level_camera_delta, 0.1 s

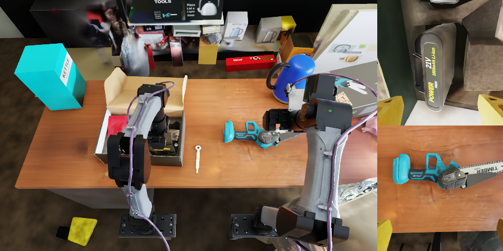R 292 618 358, 0 89 45, 100 2 -2, 93. L -129 791 383, -2 98 -20, 5 20 98, 64. Camera 923, -2 87 49, 100 2 0

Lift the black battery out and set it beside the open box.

L500499497498500500499
